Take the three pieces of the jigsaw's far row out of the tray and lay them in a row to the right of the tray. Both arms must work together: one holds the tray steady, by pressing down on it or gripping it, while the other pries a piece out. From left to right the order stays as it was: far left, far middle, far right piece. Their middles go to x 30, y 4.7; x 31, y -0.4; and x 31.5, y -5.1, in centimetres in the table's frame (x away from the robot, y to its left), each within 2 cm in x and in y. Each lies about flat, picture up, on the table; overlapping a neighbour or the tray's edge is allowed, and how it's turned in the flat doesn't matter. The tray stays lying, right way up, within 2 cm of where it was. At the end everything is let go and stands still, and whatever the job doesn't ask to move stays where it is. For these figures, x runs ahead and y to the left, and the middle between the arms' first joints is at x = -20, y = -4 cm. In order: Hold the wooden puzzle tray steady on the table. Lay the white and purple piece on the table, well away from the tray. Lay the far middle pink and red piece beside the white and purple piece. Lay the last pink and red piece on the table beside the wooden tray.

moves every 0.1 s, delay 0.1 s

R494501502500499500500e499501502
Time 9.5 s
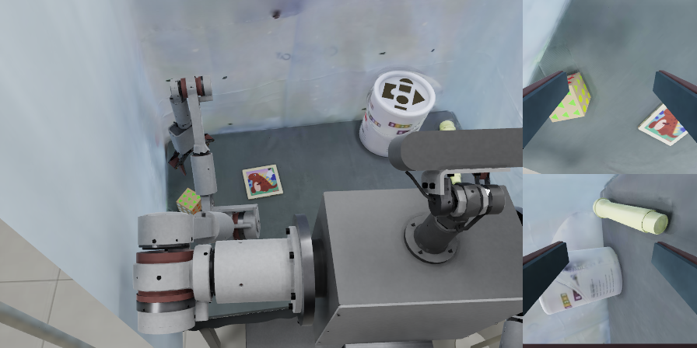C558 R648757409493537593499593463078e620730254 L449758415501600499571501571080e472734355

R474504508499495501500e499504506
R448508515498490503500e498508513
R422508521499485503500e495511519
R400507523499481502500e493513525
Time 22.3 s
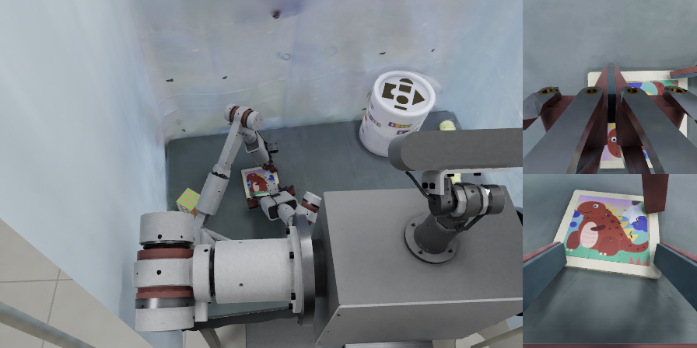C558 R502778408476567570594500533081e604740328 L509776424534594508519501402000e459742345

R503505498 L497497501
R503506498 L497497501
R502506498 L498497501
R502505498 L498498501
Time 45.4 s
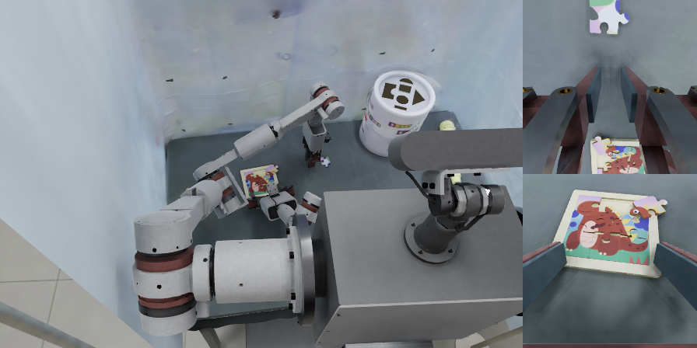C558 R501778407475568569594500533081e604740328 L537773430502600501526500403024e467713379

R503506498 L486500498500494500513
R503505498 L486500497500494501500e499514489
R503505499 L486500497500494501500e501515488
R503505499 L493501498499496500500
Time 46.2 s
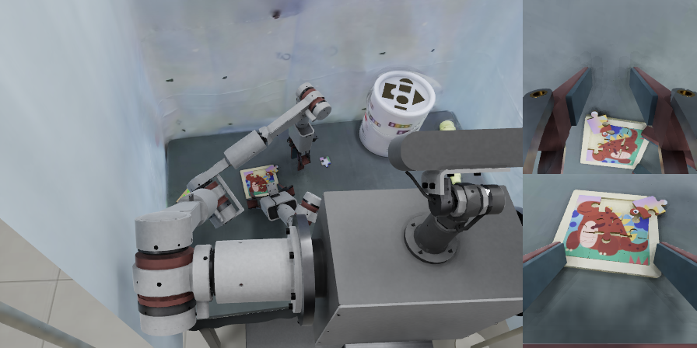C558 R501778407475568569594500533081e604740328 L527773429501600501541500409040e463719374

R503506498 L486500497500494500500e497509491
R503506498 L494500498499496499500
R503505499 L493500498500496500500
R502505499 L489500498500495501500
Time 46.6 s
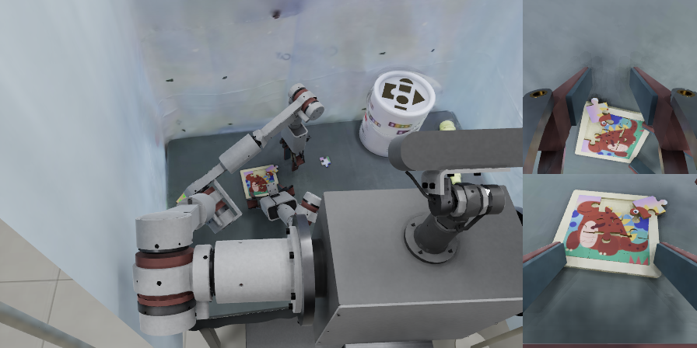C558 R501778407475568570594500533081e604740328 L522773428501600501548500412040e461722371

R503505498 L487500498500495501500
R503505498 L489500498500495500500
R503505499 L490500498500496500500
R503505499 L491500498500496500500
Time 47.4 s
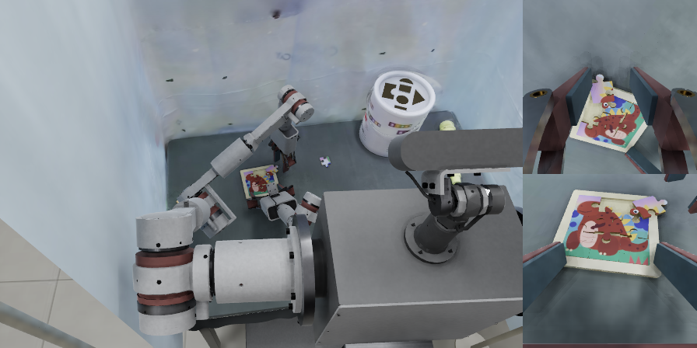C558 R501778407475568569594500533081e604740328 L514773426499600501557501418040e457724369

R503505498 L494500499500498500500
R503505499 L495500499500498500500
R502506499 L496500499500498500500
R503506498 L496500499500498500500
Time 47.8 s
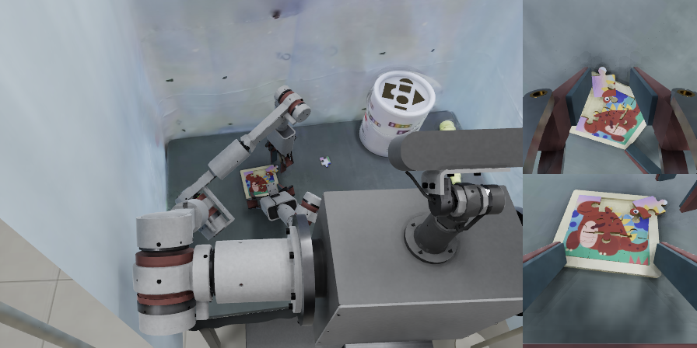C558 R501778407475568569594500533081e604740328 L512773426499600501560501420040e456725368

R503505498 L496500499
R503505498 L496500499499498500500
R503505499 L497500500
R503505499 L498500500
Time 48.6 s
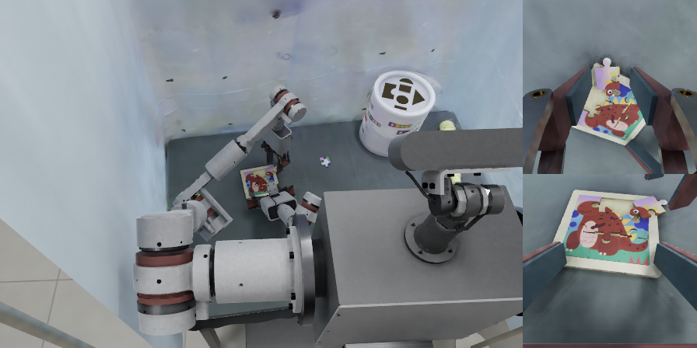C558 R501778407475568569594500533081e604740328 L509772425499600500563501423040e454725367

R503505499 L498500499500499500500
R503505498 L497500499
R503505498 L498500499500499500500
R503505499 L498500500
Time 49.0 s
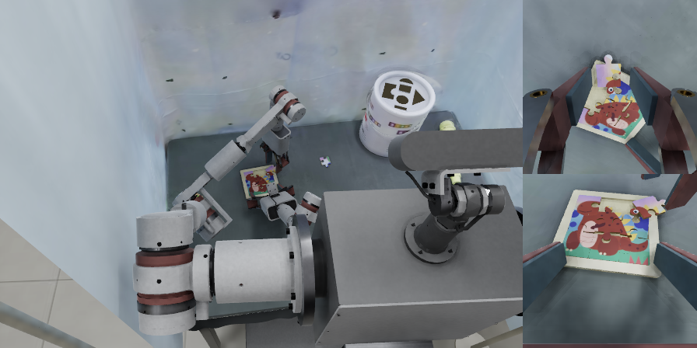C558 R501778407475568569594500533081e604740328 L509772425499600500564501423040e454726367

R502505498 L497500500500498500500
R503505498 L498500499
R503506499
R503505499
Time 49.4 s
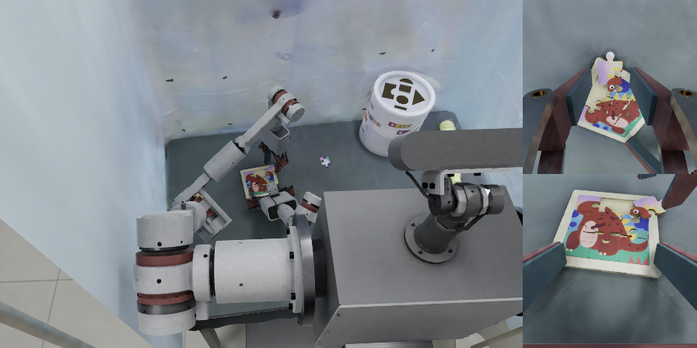C558 R501778407475568569594500533081e604740328 L508772425499600500566501425040e454726367

R503505498
R503505498
R503505499
R502505498
R503505498
R503506499
R503506499
R503505498
R503505498
R503505499
R503505498
R503505498 L499503500
R502505499 L499505500
R503505499 L499505499
R503505498 L499504499
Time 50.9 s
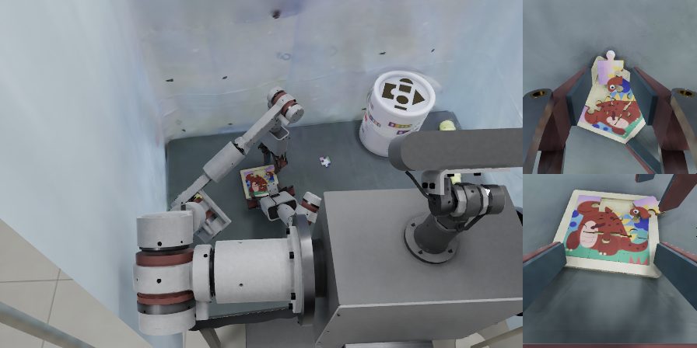C558 R501778407475568569594500533081e604740328 L507773425499600500566501425040e453726366

R502505498 L499504499
R503505498 L499504499
R503505499 L499502500
R503505499 L500502500
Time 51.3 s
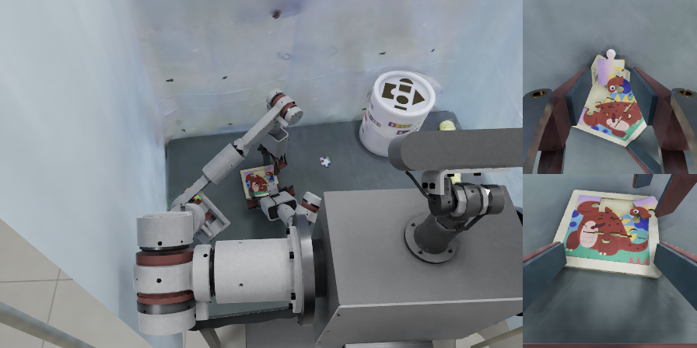C558 R501778407475568569594500533081e604740328 L507775424499600500566501425040e453727366

R503505498 L500503500
R503505498 L500503500
R503505499 L500502500
R503506499 L500502500
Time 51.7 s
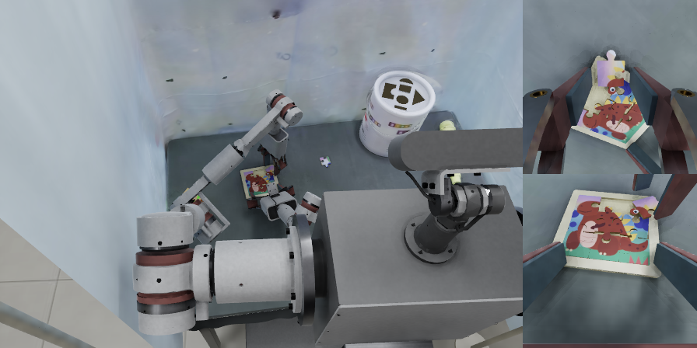C558 R501778407475568569594500533081e604740328 L507776425499600500567501425040e453727365

R502506498 L500502500
R503505498 L500502500
R503505498 L500503500
R503505499 L500503500
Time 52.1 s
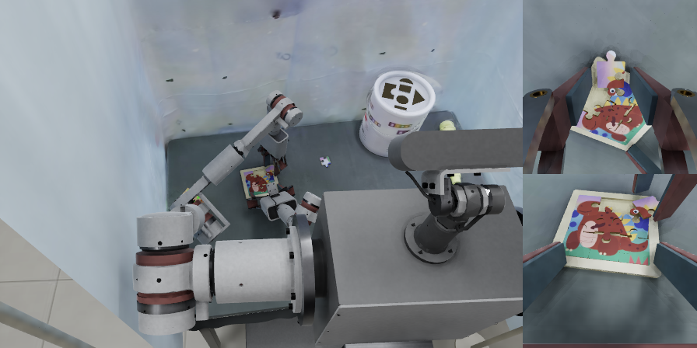C558 R501778407475568569594500533081e604740328 L507776425499600500567501426040e453727365

R503505499 L500502500
R503505498 L500502500
R503505498 L500502500
R503506499 L500502500
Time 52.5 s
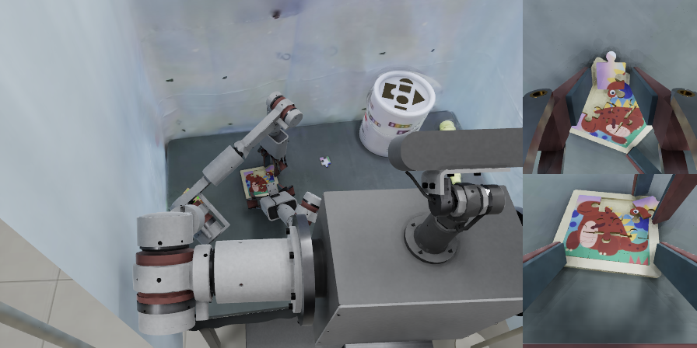C558 R501778407475568569594500533081e604740328 L507777425499600500567501426040e453728365

R502505499 L499502500
R503505498 L500501499500501500480
R503505498 L500500499500501500480
R502505498 L499500501500500500487
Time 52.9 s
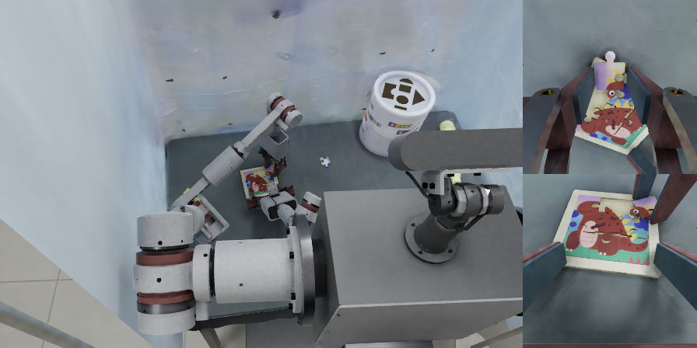C558 R501778407475568569594500533081e604740328 L507778424499600500566501425030e453728365

R502505498 L499501500500500500494
R503505499 L500501500500500500494
R503505499 L500501500500500500494
R503506498 L499500500500500500504
R503506498
R503505498
R503505499
R503505499
R503505498
R502505498
R502505498
R503505499
R503505499
R503506498
R503505498
R503505499
R503506499 L501497501500500501507
R503505498 L502493502
R503505498 L502489502
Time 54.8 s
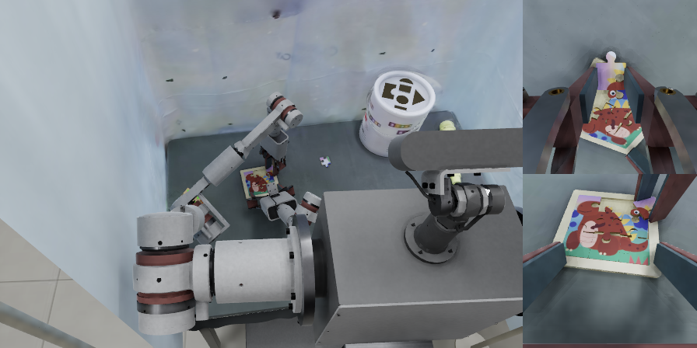C558 R501778407475568569594500533081e604740328 L507777425499600500566501425027e453728365

R503505499 L500486501
R503505498 L500489500
R503506498 L501496501
R502505499
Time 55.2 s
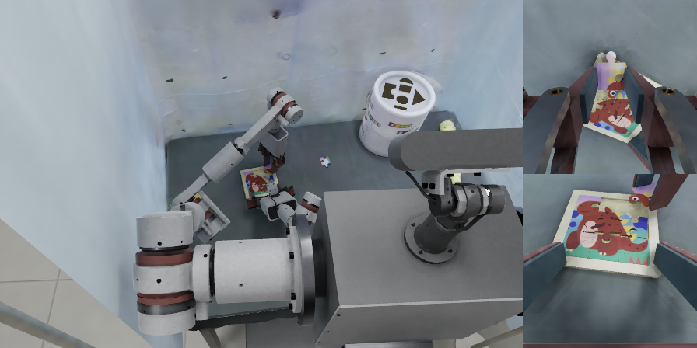C558 R501778407475568569594500533081e604740328 L506774425497600500566502425027e453726366

R502505499
R503505498
R503505498
R503506499
R503506499
R503505498
R503505498
R503505499
R502505498
R503505498
R503505499
R502505499 L506499501500503499500
R503505498 L511499502500506499500
R503506498 L513499503500506500500
R503506498 L513500502500505500500
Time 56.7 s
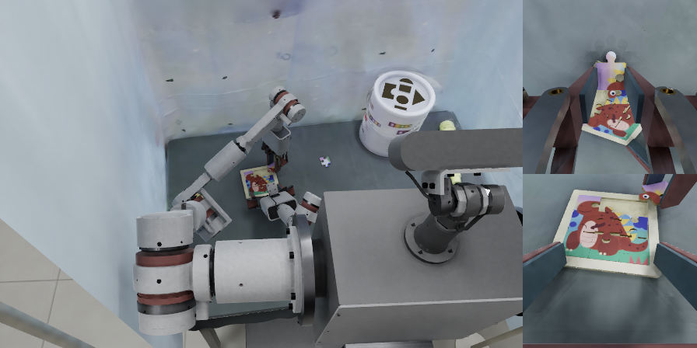C558 R501778407475568569594500533082e604740328 L510773426498600500562501421027e455725368

R503505499 L513500502500505500500
R503505499 L513500502500506500500
R503505498 L514499503500506500500
R503505498 L513499503500506500500
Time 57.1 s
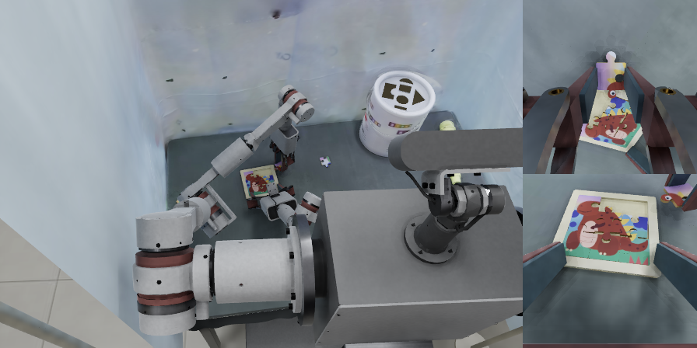C558 R501778407475568569594500533082e604740328 L516773427499600500555501416027e458723370

R503505499 L513499503500506500500
R503506499 L514500503500506500500
R503506498 L514500502500506500500
R503505498 L513499502500505500500
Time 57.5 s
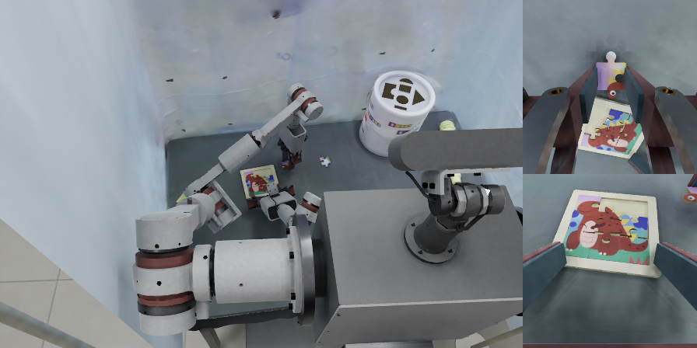C558 R501778407475568569594500533082e604740328 L521773428499600500548501412027e461721372

R503505499 L513499503500505499500
R503505499 L514500503500506499500
R502505498 L514501503500506500500
R502505498 L512500502501506500500
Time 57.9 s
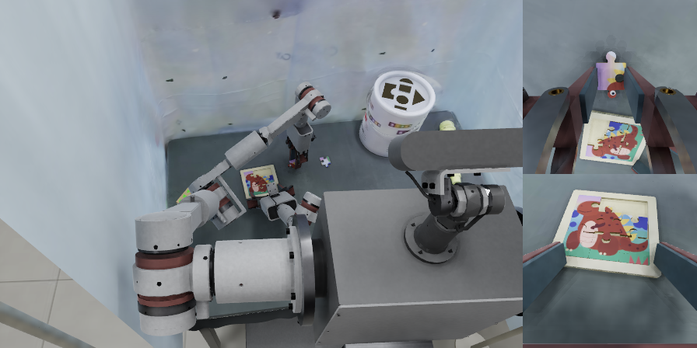C558 R501778407475568569594500533082e604740328 L527773429499600500541501409027e465719374

R503505498 L512500502501506500500
R503505499 L513502502500506500500e513497501
R503505499 L514502503500506500500e514497501
R503506498 L514501502500505500500
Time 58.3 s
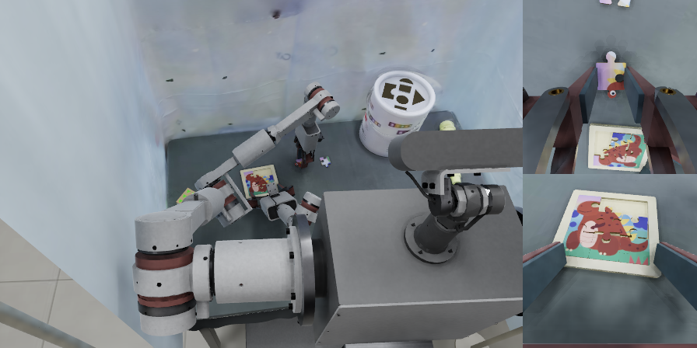C558 R501778407475568569594500533082e604740328 L533774430500600501531501405027e469718375

R503506498 L512504502500505500500
R503505499 L511506502500506500500
R503505499 L510507502500506500500
R503505498 L510506502500505500500
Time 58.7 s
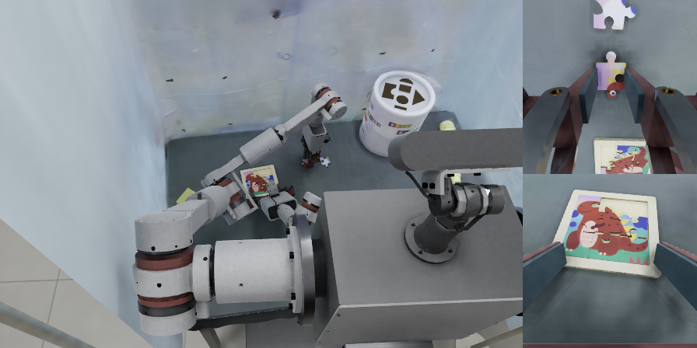C558 R501778407475568569594500533082e604740328 L538776431500600501523501403027e473716376

R503505498 L506504501
R503505499 L503504500
R502505499 L502507500
R502505498 L501506500
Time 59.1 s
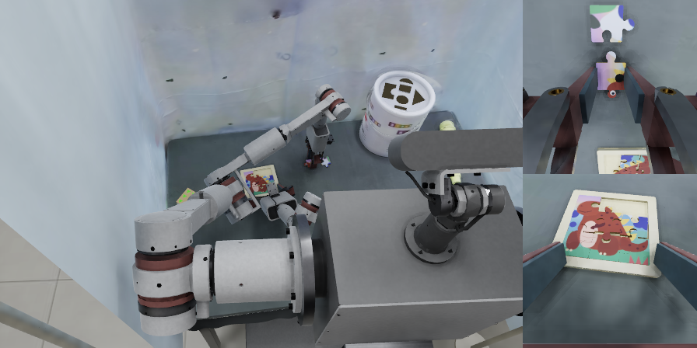C558 R501778407475568569594500533082e604740328 L540777432500600502521502402027e474716376

R503505498 L500504500
R503505499 L500503500500500500514
R503505499 L500501499500500500511
R503506498 L500500500500500500507
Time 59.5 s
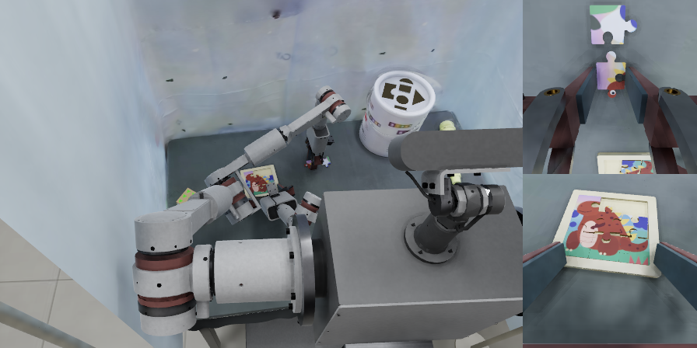C558 R501778407475568569594500533082e604740328 L540779432500600501521501402038e474716376

R503505498
R503505499
R503505499
R503505498 L500494500
R503505498 L500488500
R503505499 L500487499500500500509
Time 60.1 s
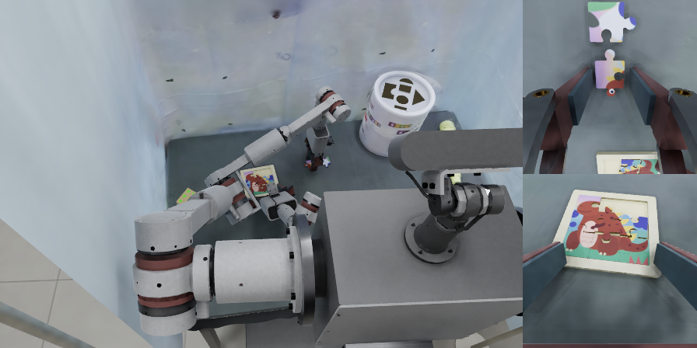C558 R501778407475568569594500533082e604740328 L540777431499600501520501402038e474715376

R502505499 L500486500500501500509
R503506498 L500486501500500500506
R503506498 L501492501e504500499
R503505498 L501498500
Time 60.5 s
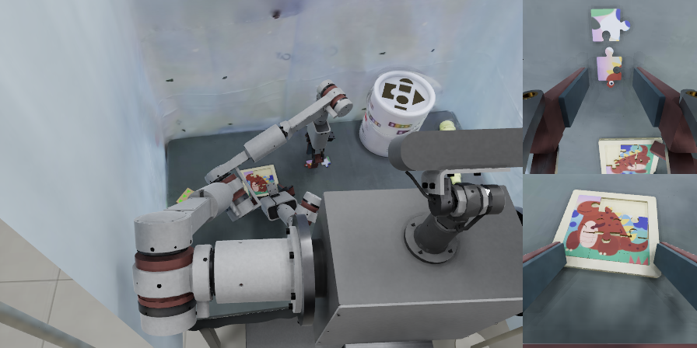C558 R501778407475568569594500533082e604740328 L539772432499600501520501402046e475714377

R503505498
R503505499
R502505499
R502505498
R503505498
R503505499
R503505499
R503505498
R503505498
R503506499
R502506498
R503505498
R503505499
R503505499 L499499501500500498500e499503498
R503505498 L493497502500499495500e496512490
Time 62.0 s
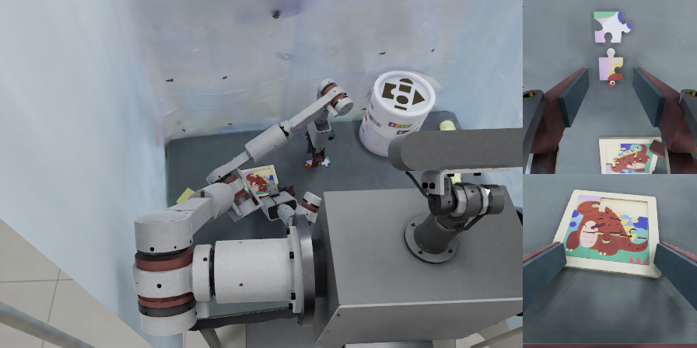C558 R501778407475568570594500533082e604740328 L540772432500600502520501402046e475715376

R503505498 L483495504500496492500e494523481
R503505498 L470496505501493490500e492531472
R503506498 L452499505502490491500e489535465
R503506499 L436504501502486492500e489536460
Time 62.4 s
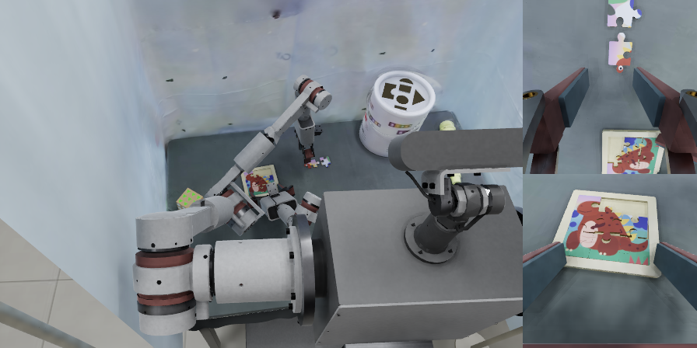C558 R501778407475568569594500533082e604740328 L527769434513599504529500404046e473726365

R503505499 L427508495502484494500e490533458
R503505498 L425511489501485498500e492527461
R503505498 L435510488501487499500e494519469
R503505499 L460507490501492500500e497512480
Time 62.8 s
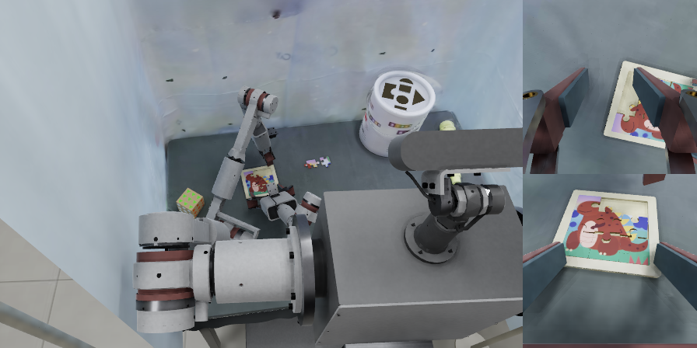C558 R501778407475568569594500533082e604740328 L497773431517598510549501413046e469737351

R502505499 L485504494e499504492
R502505498 L498501499
R503505498
R503505499
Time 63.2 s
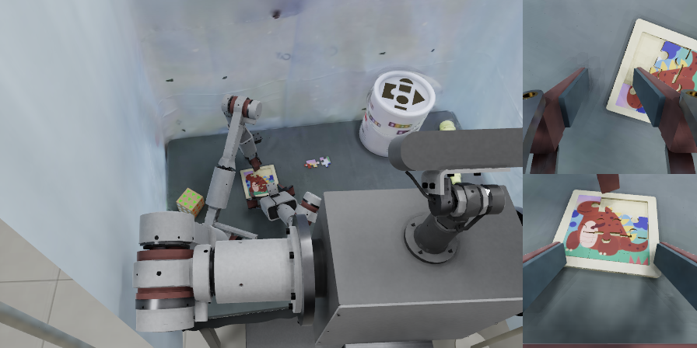C558 R501778407475568569594500533082e604740328 L492774429516598510552501415046e469740347

R503505499
R503506498
R503505498
R503505499
R503506499
R502505498
R503505498
R503505498
R503505498
R503505499
R502505499 L501503501
R503506498 L502506502500502500500
R503505498 L501507501
R503505499 L500507500e488500501
R503506498 L500506500e486500501
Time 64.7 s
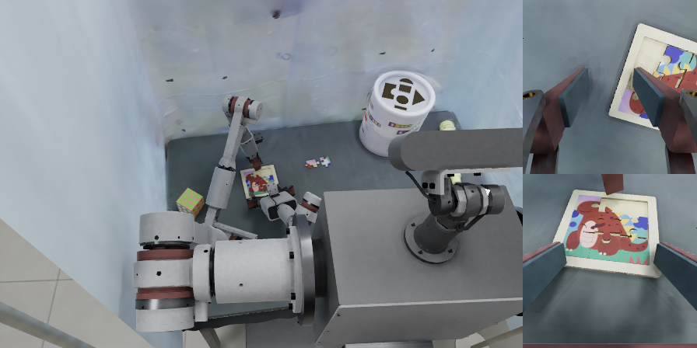C558 R501778407475568569594500533082e604740328 L493776430517598511550501413046e467740347

R503505498 L497506500
R503505499 L498505499
R502505499 L498505499
R502505498 L497503499
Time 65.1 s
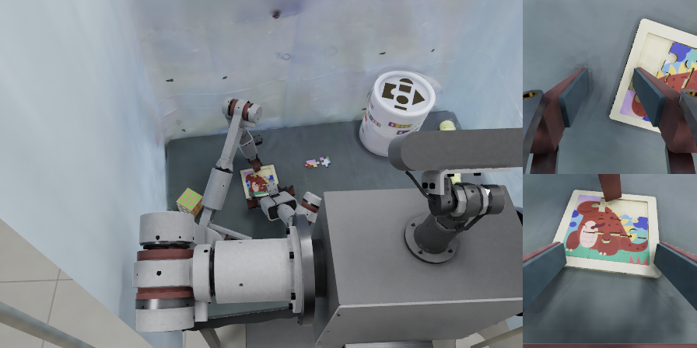C558 R501778407475568569594500533082e604740328 L493778430516598511550502413046e464740347

R503505498 L496501499e490499501
R503505499 L496499500e490499502
R503505499 L496498500
R503505498 L497497500
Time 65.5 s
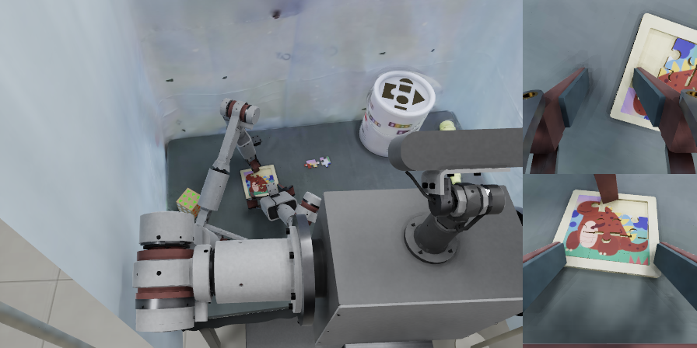C558 R501778407475568569594500533082e604740328 L492778430517598511550501414046e462741346

R503505498 L497495501
R503505499 L498495501
R503505499 L498495501
R503506498 L498495501
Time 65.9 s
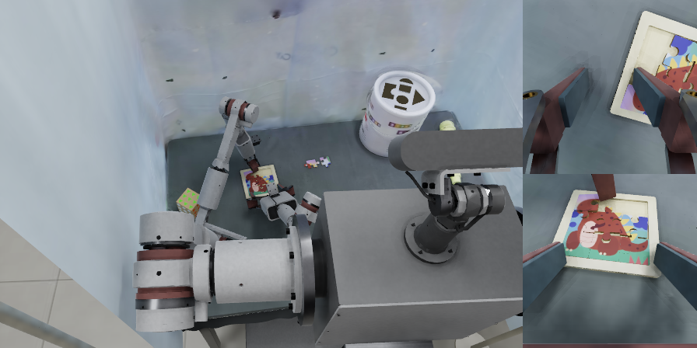C558 R501778407475568569594500533082e604740328 L491777430517598510550500413046e461740347

R503506498 L498496502
R502505499 L498498503
R502505499 L499499503
R503505498 L499500502e494498503
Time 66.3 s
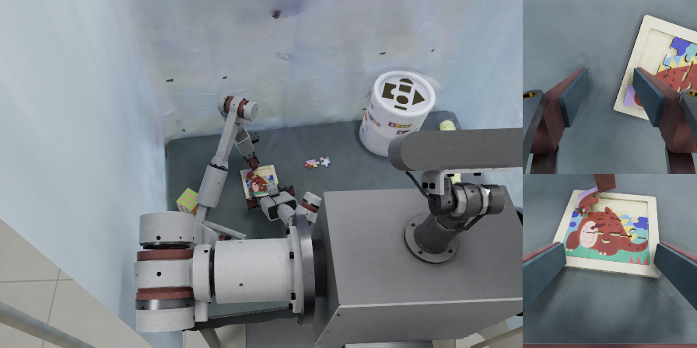C558 R501778407475568569594500533082e604740328 L490775431517598511550501413046e461740348

R503505498 L499500501e494498503
R503505499
R503505499
R503505498
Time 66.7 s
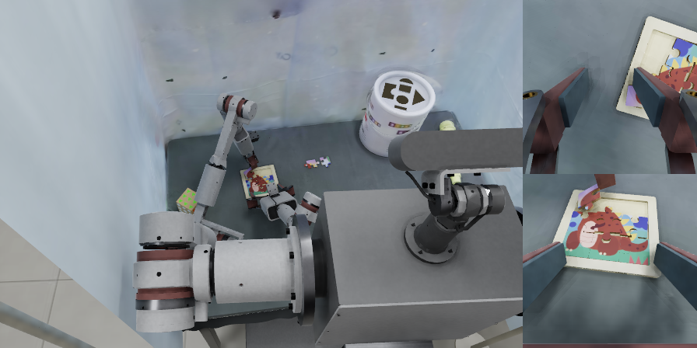C558 R501778407475568569594500533082e604740328 L490775431517598511550501414046e460739349

R503505498
R503506499
R503505498
R503505498
R502506499
R502505499
R503505498
R503505498
R503505499
R503505499
R502505498
R503505498 L500500501
R503505498
R503506499 L500502500
R503506499 L500503500
R503505498 L502503501
R503505498 L503502501
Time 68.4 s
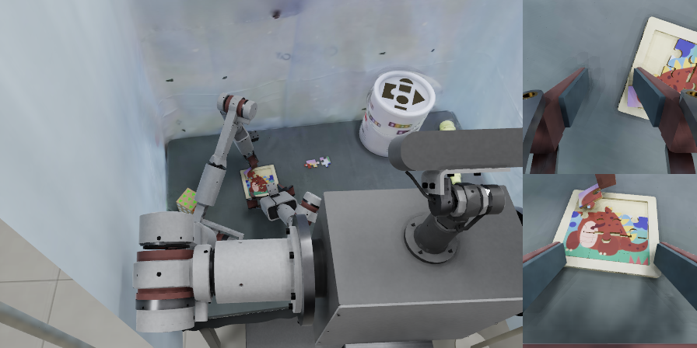C558 R501778407475568569594500533082e604740328 L490775432517598511550501413046e460739349

R503505498 L505500501
R503505499 L506499501
R502505499 L504499501
R503505498 L502496500
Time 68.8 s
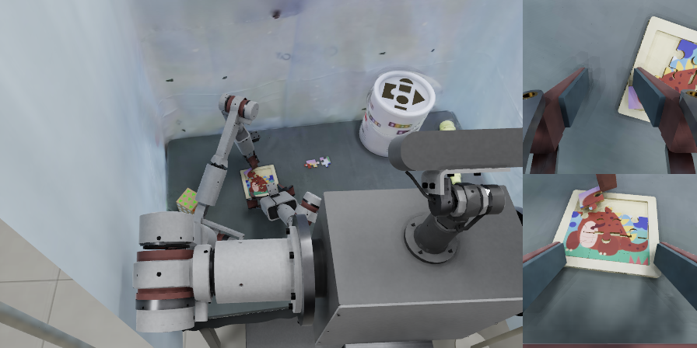C558 R501778407475568569594500533082e604740328 L491776432516598511550502413046e460739349

R503505498 L502493499
R503505499 L502489498
R503505499 L501487498
R503505498 L501491499
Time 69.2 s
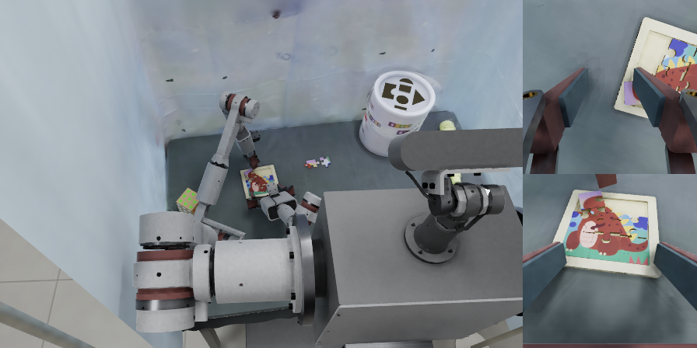C558 R501778407475568569594500533082e604740328 L491773431516598510549501413046e461739350

R502505498 L501497500
R502506499 Le496499502
R503505498 Le496499502
R503505498
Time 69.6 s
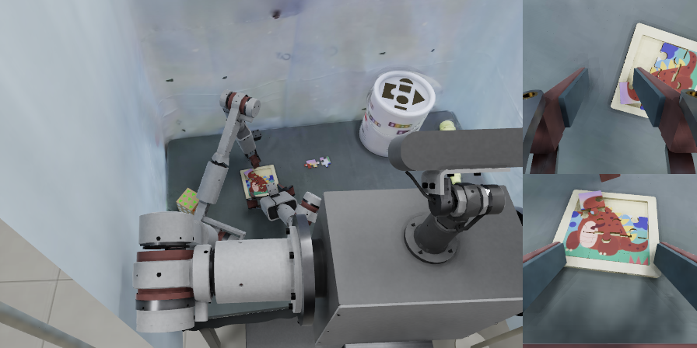C558 R501778407475568569594500533082e604740328 L492772430516598510549501413046e461738350

R503505499
R503505499
R503505498
R503506498
R503505499
R503505499
R502505498
R503505498
R503505499
R502505499
R503506498 L499502489496498505500e506499503
R503506498 L496503470490495515500e515498505
R503505499 L495500468490495517500e516498505
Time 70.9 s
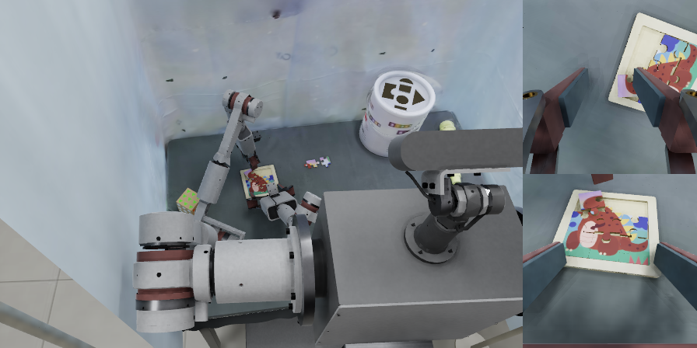C558 R501778407475568569594500533082e604740328 L490772426509599506553500415046e461738351

R503505498 L500498485496499508500e508499502
R503505498 L502500498
R503505499
R502505498
